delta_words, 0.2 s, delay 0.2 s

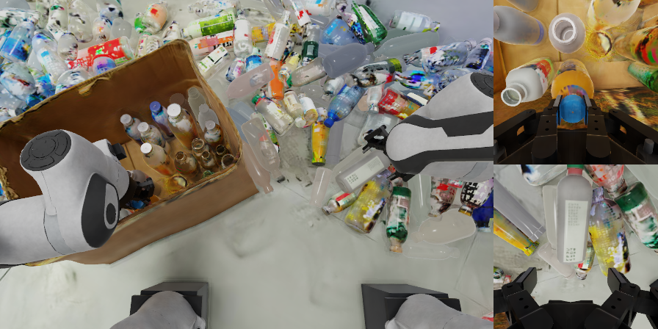R 341 726 218, -15 98 -10, 60 1 -80, 85. L -279 690 110, 1 100 -6, 90 1 43, 25. Camera 938, -1 96 29, 100 1 0

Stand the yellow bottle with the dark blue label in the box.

R left 12 down 96 near 1 cw 3 L right 2 down 36 away 1 tipaway 1 cw 1 close 25
